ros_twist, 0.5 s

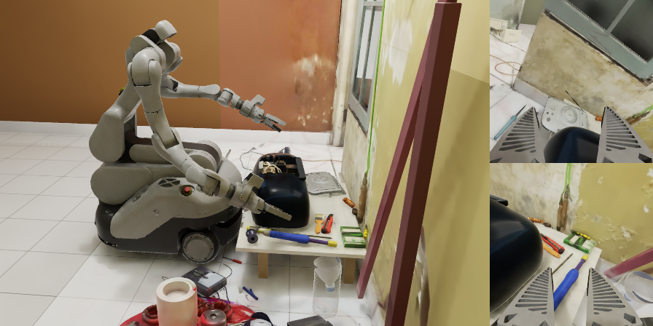R 547 -327 308, 80 33 -51, 46 -88 15, 66. L 520 403 456, 89 -7 -45, 20 -84 51, 119. Camera 549 -1830 1065, -9 93 -34, 99 10 0

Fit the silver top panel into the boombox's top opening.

right_twist: {linear: {x: 0.000, y: 0.000, z: 0.000}, angular: {x: 0.00, y: 0.00, z: 0.00}}
right_gripper: {position: 0.065}
left_twist: {linear: {x: 0.029, y: 0.004, z: -0.058}, angular: {x: -0.21, y: 0.05, z: 0.12}}
left_gripper: {position: 0.102}
